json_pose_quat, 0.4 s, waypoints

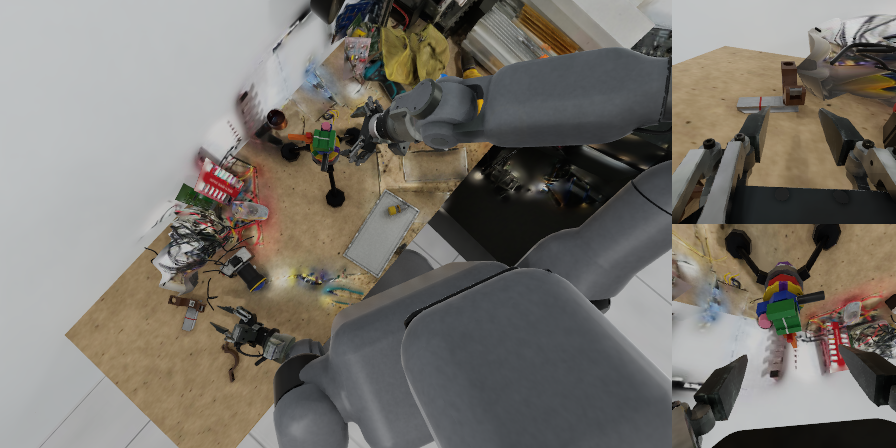R 435 -43 328, 39 37 -84, -77 64 -7, 88. L 172 467 59, 66 71 -25, 73 -68 -2, 48. Camera 172 95 1094, 11 -5 -99, -39 -92 0
{"right": {"position": [0.435, -0.043, 0.328], "rotation": [0.266, -0.416, 0.865, 0.088], "gripper": 0.088}, "left": {"position": [0.172, 0.467, 0.059], "rotation": [0.251, -0.729, -0.308, -0.557], "gripper": 0.048}}

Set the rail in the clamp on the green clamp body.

{"left": {"position": [0.210, 0.503, 0.044], "rotation": [0.274, -0.714, -0.343, -0.546]}}
